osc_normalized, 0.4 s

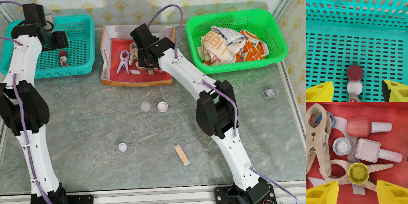R 519 -16 77, 50 4 -87, 1 -100 -4, 42. L 607 359 98, 53 6 -85, 16 -99 3, 53. Camera 1 -2 858, 39 -1 -92, -6 -100 -1

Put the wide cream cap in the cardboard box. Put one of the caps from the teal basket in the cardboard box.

[-0.115, -0.023, 0.189, -0.072, 0.056, 0.161, 0.07, 0.000, 0.000, -0.001, 0.000, 0.000, 0.000, -0.16]
